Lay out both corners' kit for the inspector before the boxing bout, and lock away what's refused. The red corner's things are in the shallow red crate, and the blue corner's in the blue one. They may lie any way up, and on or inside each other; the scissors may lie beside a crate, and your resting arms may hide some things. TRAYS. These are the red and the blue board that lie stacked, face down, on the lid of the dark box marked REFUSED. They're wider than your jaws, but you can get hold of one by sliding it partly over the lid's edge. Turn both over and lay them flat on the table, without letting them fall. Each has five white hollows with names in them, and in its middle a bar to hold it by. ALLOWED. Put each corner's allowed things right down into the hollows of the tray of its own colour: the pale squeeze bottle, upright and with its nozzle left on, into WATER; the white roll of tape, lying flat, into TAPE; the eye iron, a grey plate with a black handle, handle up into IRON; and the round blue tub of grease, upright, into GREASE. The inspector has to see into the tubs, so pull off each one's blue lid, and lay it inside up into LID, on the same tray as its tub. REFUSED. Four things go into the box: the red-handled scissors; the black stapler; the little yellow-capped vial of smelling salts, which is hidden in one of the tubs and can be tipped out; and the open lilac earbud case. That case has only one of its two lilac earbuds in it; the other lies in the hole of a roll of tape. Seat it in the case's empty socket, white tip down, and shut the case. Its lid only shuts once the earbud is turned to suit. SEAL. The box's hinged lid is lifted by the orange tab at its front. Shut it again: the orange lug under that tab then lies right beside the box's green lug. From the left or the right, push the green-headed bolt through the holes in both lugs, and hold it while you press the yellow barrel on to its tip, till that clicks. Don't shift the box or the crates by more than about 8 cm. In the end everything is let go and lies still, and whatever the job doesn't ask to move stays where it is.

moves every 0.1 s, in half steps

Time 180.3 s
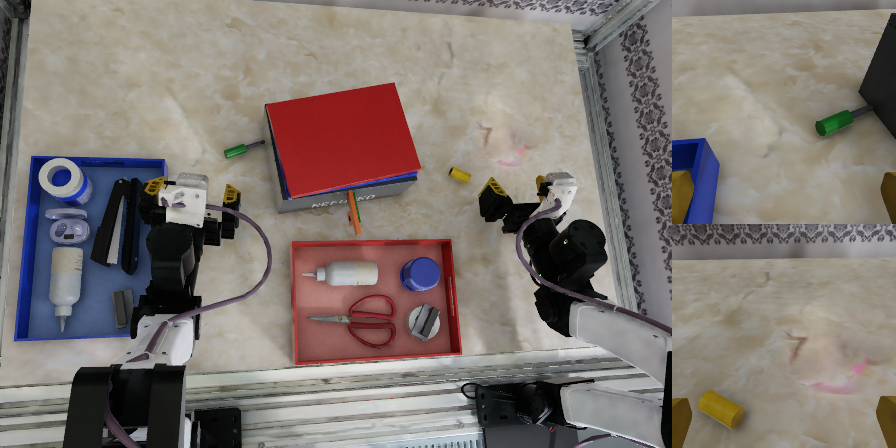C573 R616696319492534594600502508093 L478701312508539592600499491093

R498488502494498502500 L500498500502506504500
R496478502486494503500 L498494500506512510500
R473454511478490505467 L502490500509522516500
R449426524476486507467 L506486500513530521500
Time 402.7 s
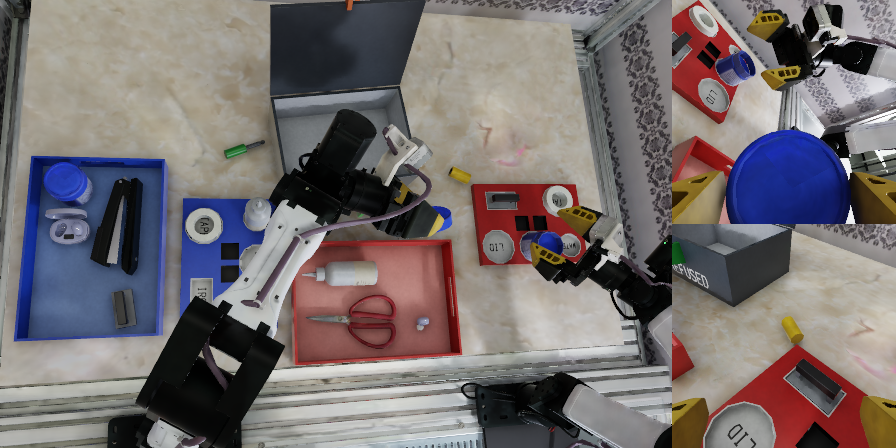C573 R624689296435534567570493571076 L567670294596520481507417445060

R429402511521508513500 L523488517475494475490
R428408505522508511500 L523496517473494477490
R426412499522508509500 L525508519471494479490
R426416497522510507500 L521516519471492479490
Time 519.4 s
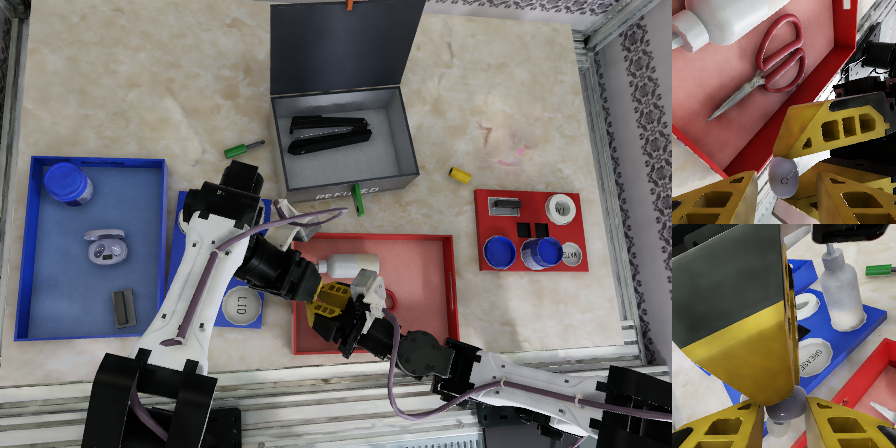C573 R523690265419527551558538572019 L524689267571562467558421478028

R500492500 L504504494
R500492502 L504504494
R500492502 L504502494
R500492500 L504502492
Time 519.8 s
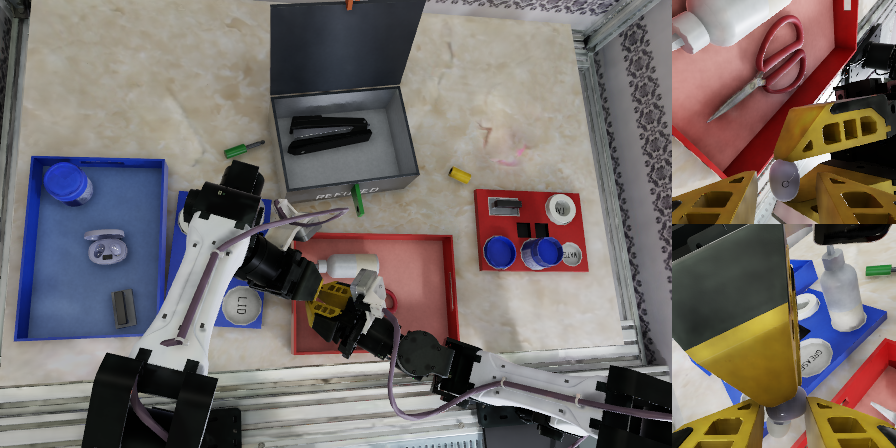C573 R523690265419527551558538572019 L524690267571562467558422478028

R498492500 L502502492
R500492500 L502502494
R500494502 L500502496
R500494502 L498500496
R500494502
R500494502
R500494502
R500494502
R500494502
R500494502
R500496502
R500494502
R500496502 L498502496
R500496502 L496504492
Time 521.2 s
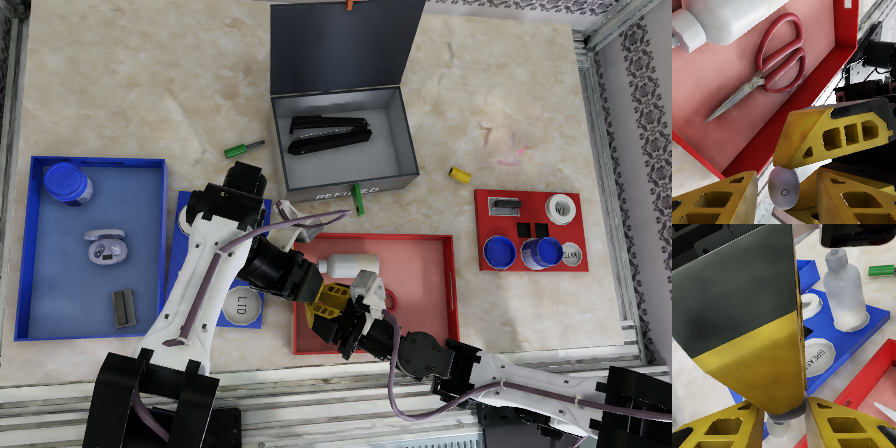C573 R523690265418527551557539572019 L524690266571562466558422477028

R500496502 L496504494
R502496504 L498504496
R502496506 L498502498500500500473
R502496506 L498502498500500502473
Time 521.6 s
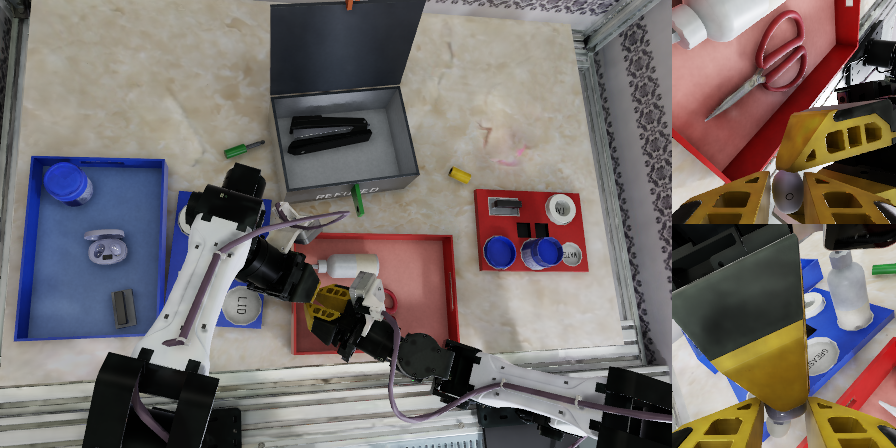C573 R522690264418526550557539573019 L524690266571562466558421478014

R504496508 L498500498500500500487
R502496508 L498500498500498502487
R502496508 L498500498500500502487
R502496506
R504496508
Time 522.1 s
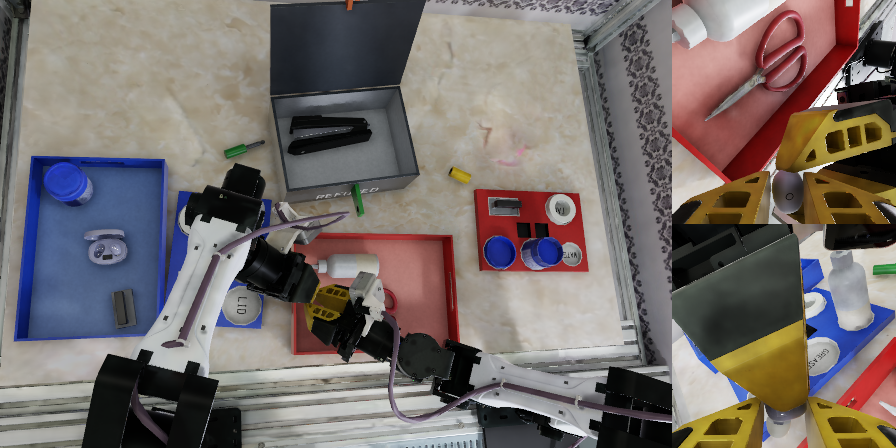C573 R522690264417526550556539573019 L524690266571562466558422478014

R504496506
R502498506
R502496506500502500516
R502496506500502500516
R502498506500502500514
hold
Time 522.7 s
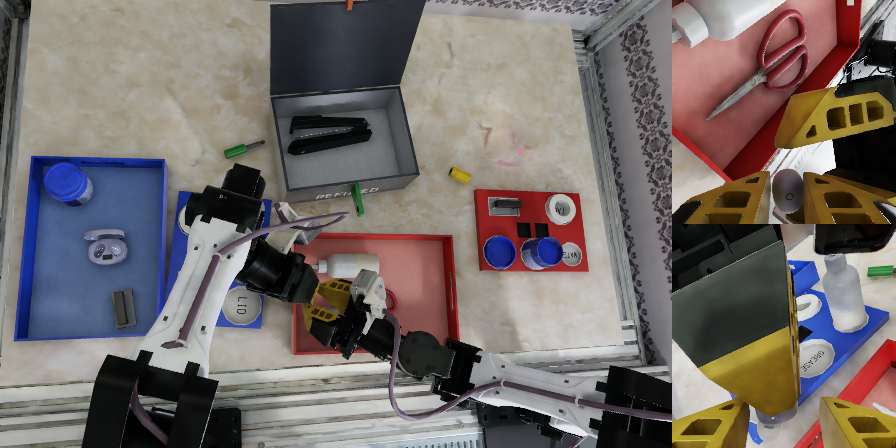C573 R523690265418526551558539572034 L524690266571562466558422478014

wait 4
R511494488
R521490481
R529488475
R531490473
R523504479
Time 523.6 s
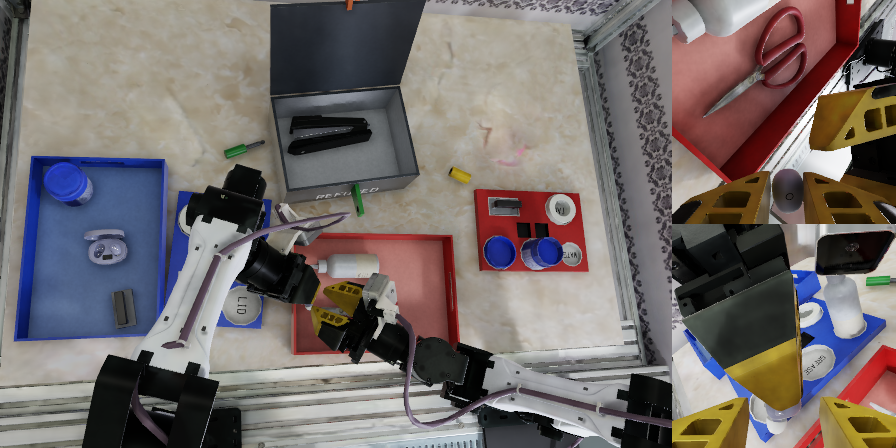C573 R526685264418522553557540572034 L524690265570562465559422479014

R519516479498498494500
R517530471496492490500 L504500506
R520544461493488486500 L506498510506498492490
R520548457493486484500 L508498510506498492490
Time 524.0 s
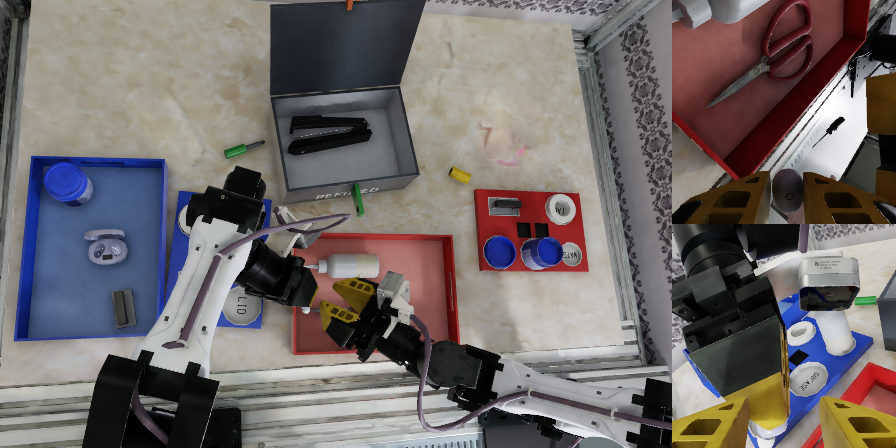C573 R529681265420518557559540570034 L523691264568563464561423480014

R518548455491486484500 L507498512506498492490
R512552455491484484500 L507496514506498492490
R508556456491484482500 L507496514506498492490
R504560458491484480500 L507494512506498492490
